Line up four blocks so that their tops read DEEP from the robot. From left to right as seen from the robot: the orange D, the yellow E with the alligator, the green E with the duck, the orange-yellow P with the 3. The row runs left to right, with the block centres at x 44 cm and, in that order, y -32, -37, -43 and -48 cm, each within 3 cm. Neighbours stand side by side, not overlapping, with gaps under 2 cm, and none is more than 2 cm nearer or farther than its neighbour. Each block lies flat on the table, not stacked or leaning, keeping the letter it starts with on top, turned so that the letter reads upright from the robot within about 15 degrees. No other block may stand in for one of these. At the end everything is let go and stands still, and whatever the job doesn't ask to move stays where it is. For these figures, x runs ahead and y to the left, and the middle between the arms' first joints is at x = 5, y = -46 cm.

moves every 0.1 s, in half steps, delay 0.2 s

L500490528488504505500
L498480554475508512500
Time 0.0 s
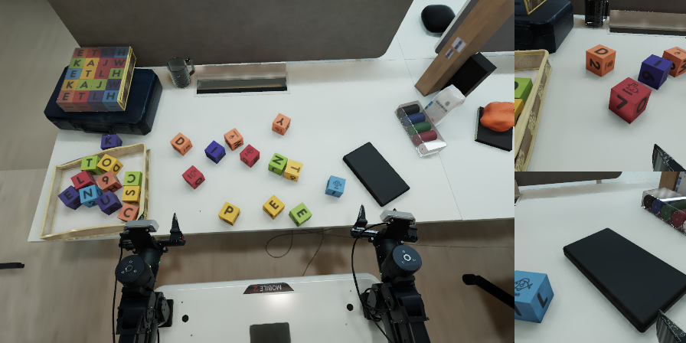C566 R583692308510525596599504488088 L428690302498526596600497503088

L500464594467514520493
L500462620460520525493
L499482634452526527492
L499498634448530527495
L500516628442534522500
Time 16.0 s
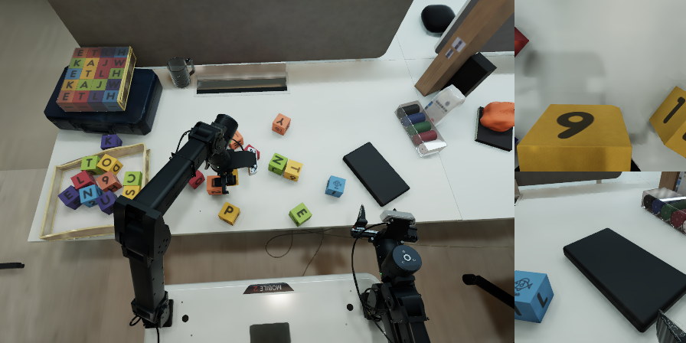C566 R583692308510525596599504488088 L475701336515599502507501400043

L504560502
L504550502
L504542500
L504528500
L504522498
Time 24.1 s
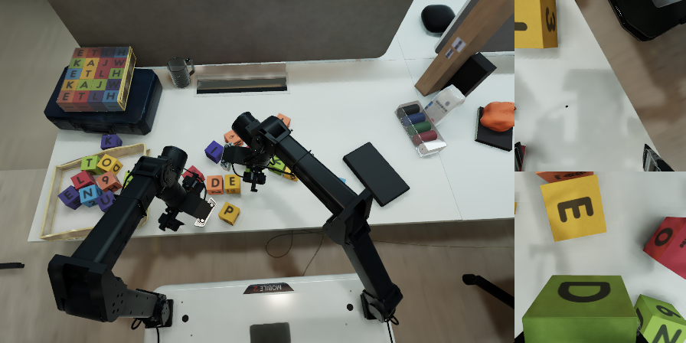C566 R494694337482598506514496599043 L448697307514599492454500411076

R492556501498488502500
R496558502
R496548506
R493536508504500506500
R494530506504500504500
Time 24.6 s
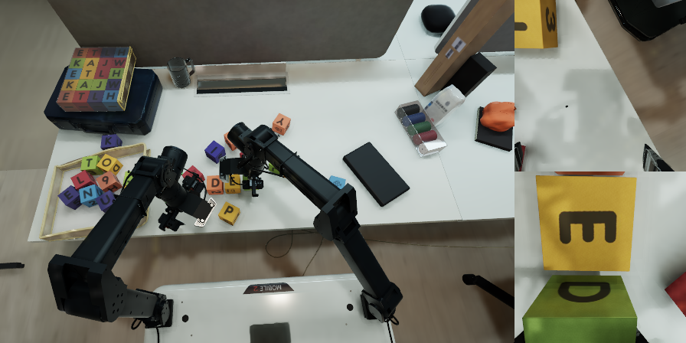C566 R491710337485599499494500600043 L448697307514599492454500411076

R496516504
R498506504
R498498504
R498498502
hold
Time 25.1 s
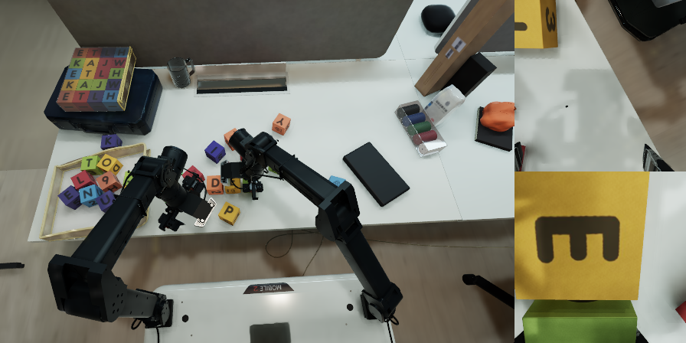C566 R490716337483599500494499600043 L448697307514599492454500411076

hold
R500496502
R500496502
R500496502
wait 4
R500498498500500502524
R500498498500500502524
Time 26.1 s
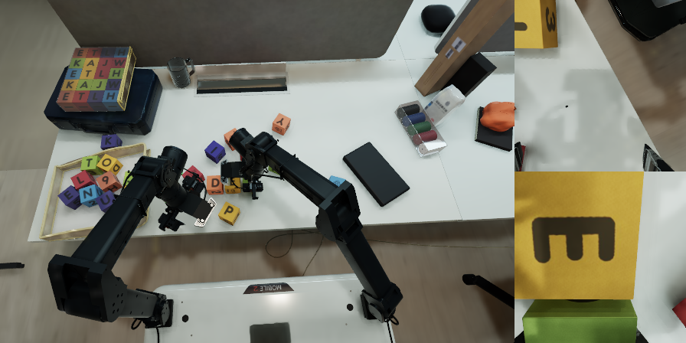C566 R490716338483598501494498600043 L448697307514599492454500411076

R498498500500500500515
R500498500
R504474500
R506454496
R519444491
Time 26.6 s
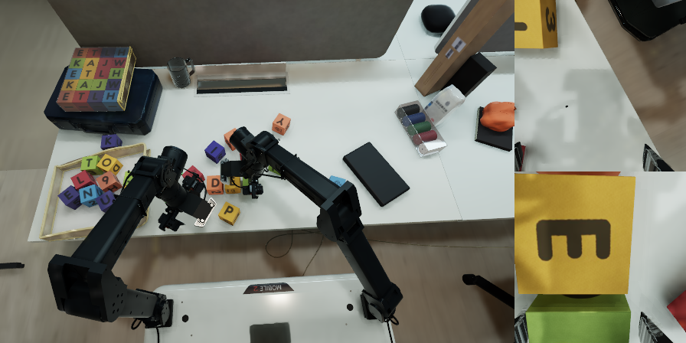C566 R490714338481598501494498600066 L448697307514599492454500411076

R533450486
R568446478498500498505 L518490505
R594442470498500500505 L538482508
R609444465500500500507 L569488515
R615452463502500502505 L585498514
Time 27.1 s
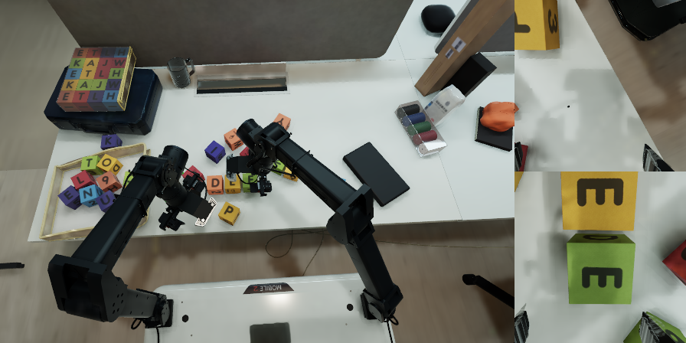C566 R499701334483598500494499600069 L450696307514599493453500412076

R621462460 L583512515
R621466460 L571520517
R621476462 L553524516
R619484460 L541522513
R603496463 L527520512
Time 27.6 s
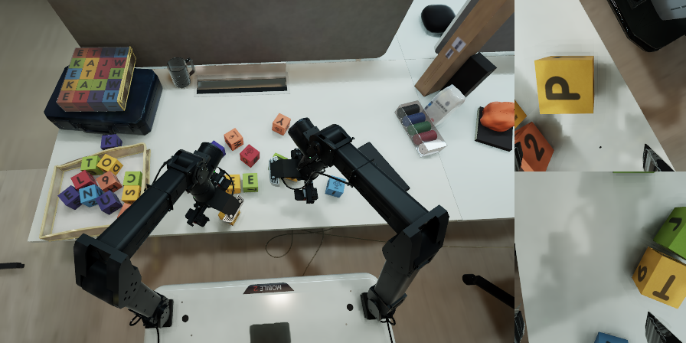C566 R528689325481598501496498600074 L467697310514599491452499412076

R584504467 L519516509
R560512476 L510510507
R545516481 L506506504
R529516488 L502504502
R518516493 L502504502
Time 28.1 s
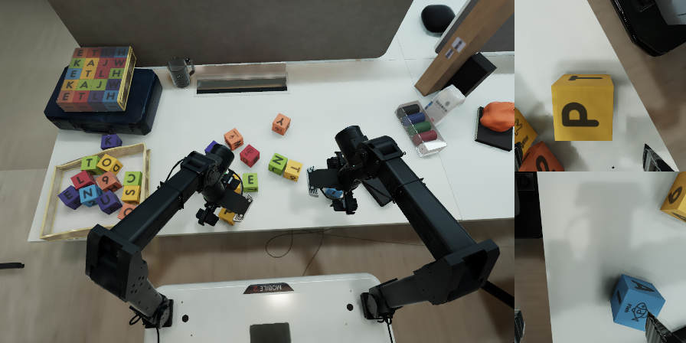C566 R550688318481598501496498600074 L472700311514599492453499412076

R506512496 L502502502
R502508496 L502502502
R500504498
R500504498
R498504498
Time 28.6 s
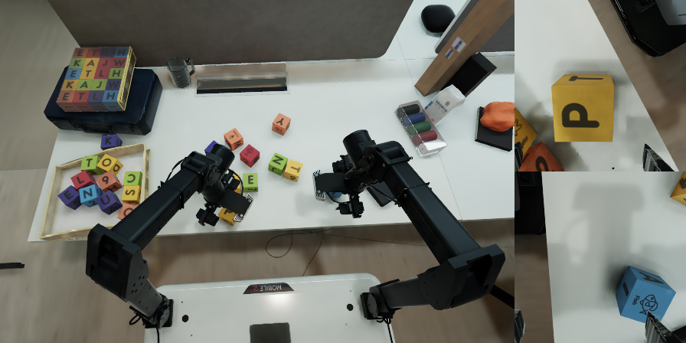C566 R553690317481598501495498600074 L472701311514599492454499411076

R498504498
R500504498
R500504498
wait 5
L506520500
L510540499
L510556497
L508558499
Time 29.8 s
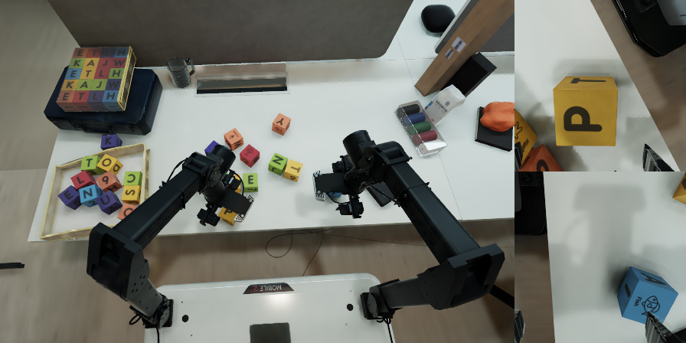C566 R553690317481598501495498600074 L473703311514599492454499411076

L506548500
L506538500
L504524500
L502518500
L500510500500498498490
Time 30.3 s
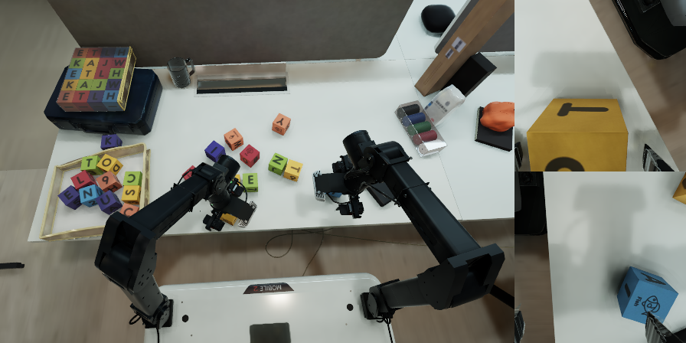C566 R553690317481598501495498600074 L475714311514599492454499411076

L500506498500498500490
L500504498500498500464
L500504498500500500469
L498502498500500500482
L498502498498500500494
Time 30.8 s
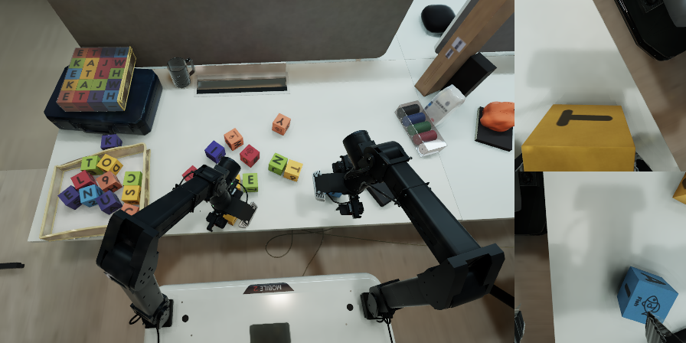C566 R553690317481598501495498600074 L475716311514599493454500411049

L498474498498500500494
L498448498500500500494
L498430498500500500504
L498428496
L496440494
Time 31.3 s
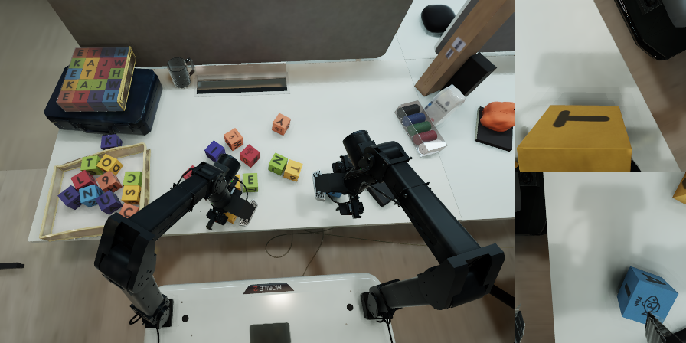C566 R553690317481598501495498600074 L475711311515599493454500411043

L496450494
L496472494
L498486494
L498494496
L500494498
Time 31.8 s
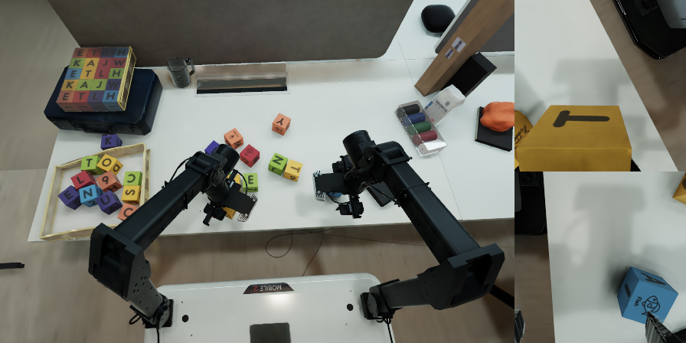C566 R553690317481598501495498600074 L475700311514599492454500411043

L500494500
L500494500
hold
hold
hold
hold
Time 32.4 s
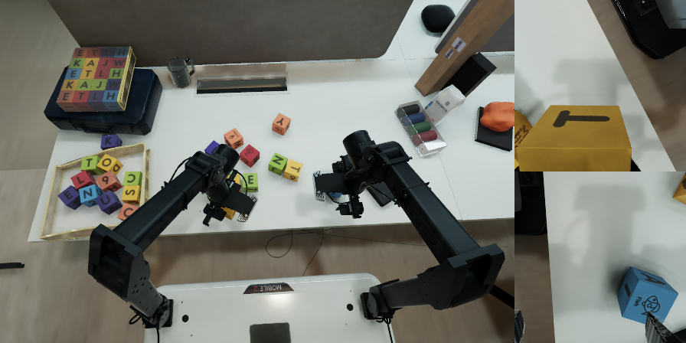C566 R553690317481598501495498600074 L475699311514599492454500411043

L517488517500492500500
L536478532500482500500
L564478556500468500500
L578484569498458502500
L589494580496452500500
L593502582496450500500
L580518569496456500500
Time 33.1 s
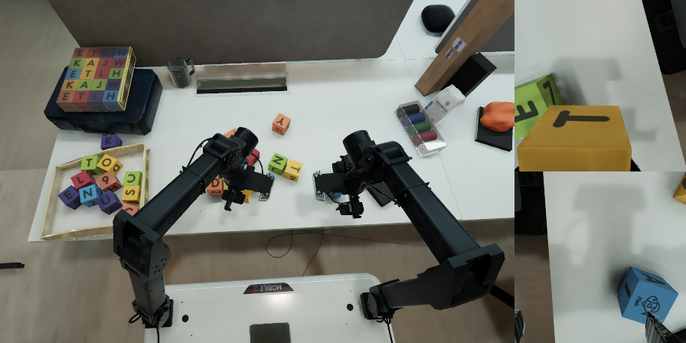C566 R553690317481598501495498600074 L486694321516599496470501405043

L564528556496460502500
L536542532496472502500
L515552515496482502500
L505556508498492500500
L505560508
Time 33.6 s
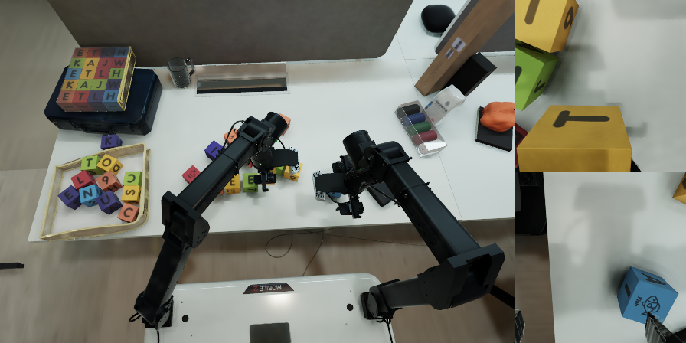C566 R553690317481598501495498600074 L504699337517599500502500400043

L504560506
L503556508
L501544508
L501534508
L502522506
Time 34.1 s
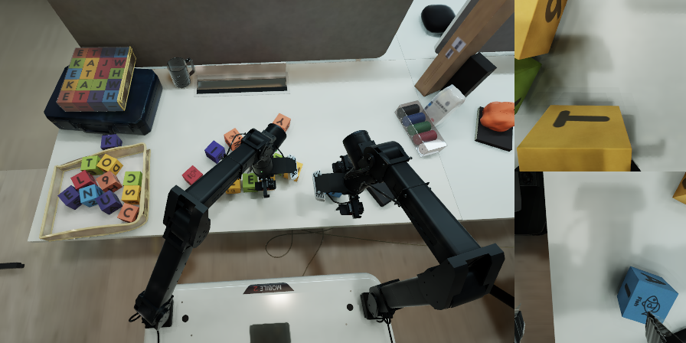C566 R553690317481598501495498600074 L505712337516599499504498400043

L502516504
L502510504
L500506504
L500506504
L500506502
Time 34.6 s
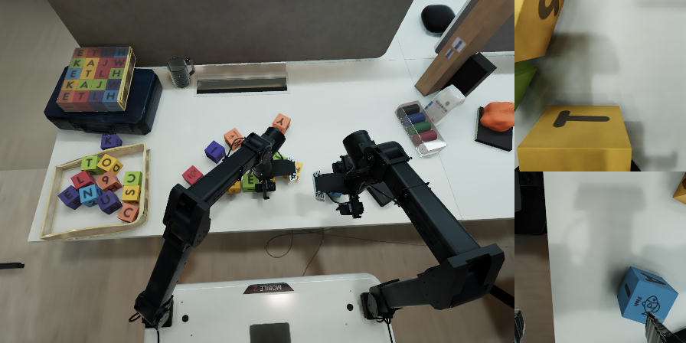C566 R553690317481598501495498600074 L505715337516599500504499400043

L502506504
L500504502
hold
hold
hold
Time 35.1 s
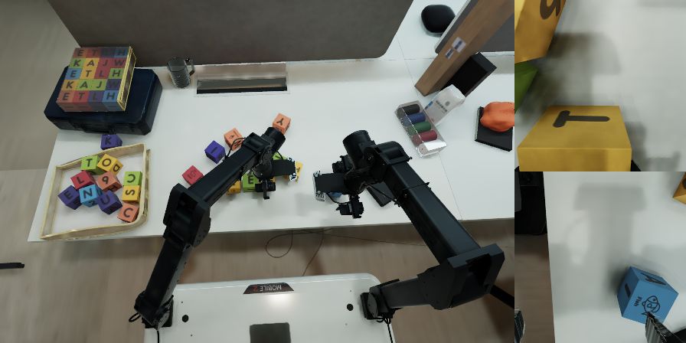C566 R553690317481598501495498600074 L505716338517599500504499400043

hold
L502500500500500500524
L502500500500500500524
L500498498500500500515
L500496498
L498468498
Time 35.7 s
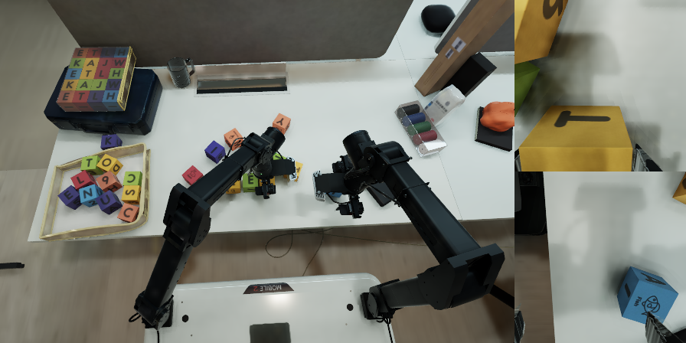C566 R553690317481598501495498600075 L505716338517599500505500400065

L494438498
L479428491
L461428481
L426432465500500500506
L395436453500500502506
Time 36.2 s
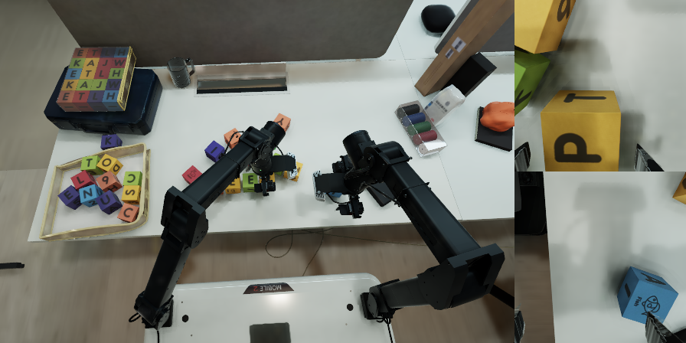C566 R553690317481598501495498600075 L503706337517599500504500400066

L375440450502500500506
L371446445
L372456441
L370462441
L368472439
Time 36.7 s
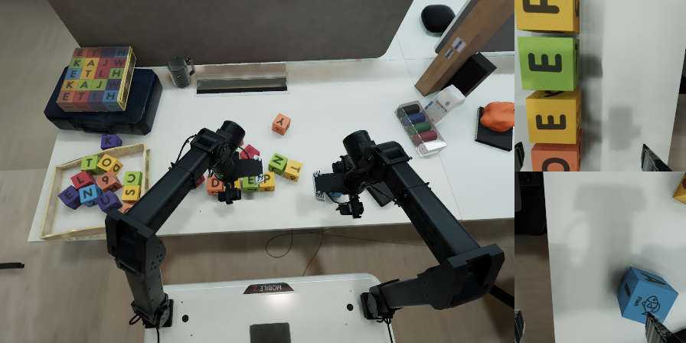C566 R553690317481598501495498600075 L477692325517599501506500400074

L368478437
L385490444
L403498452498506500500
L430508463498506500500
L448512471498506500500
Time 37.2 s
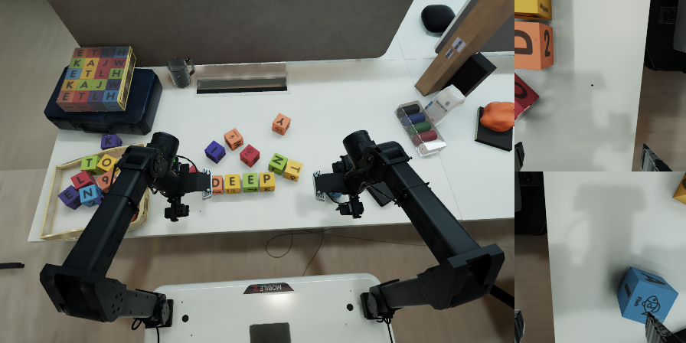C566 R553690317481598501495498600075 L446687313517599502508500400074

L467514480
L481512487
L492508493
L498502496
hold
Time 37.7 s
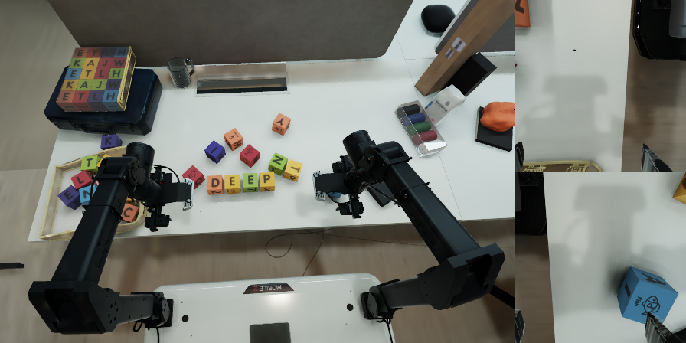C566 R553690317481598501495498600075 L436689308517599500505499400074

hold
hold
hold
hold
hold
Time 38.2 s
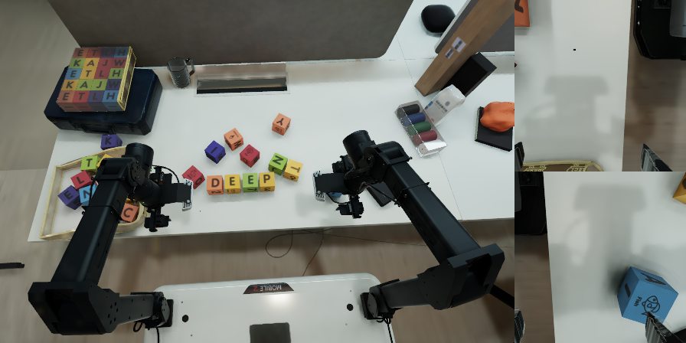C566 R553690317481598501495498600075 L436690308517599501505500400074

hold
hold
hold
hold
hold
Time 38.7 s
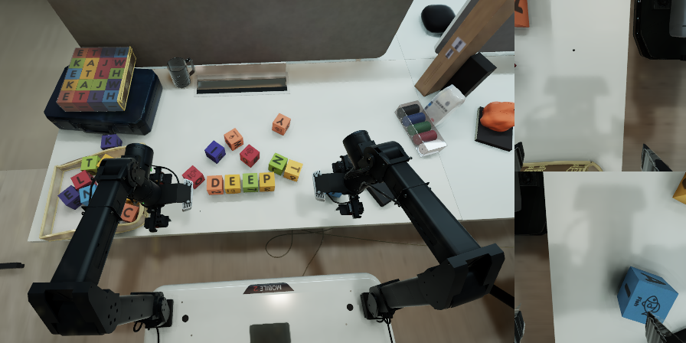C566 R553690317481598501495498600075 L436690308517599501504500400074

hold
hold
hold
hold
hold
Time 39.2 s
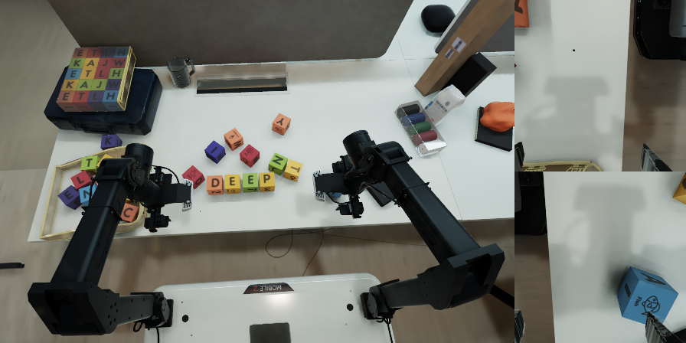C566 R553690317481598501495498600075 L436690308517599501504500400074

done
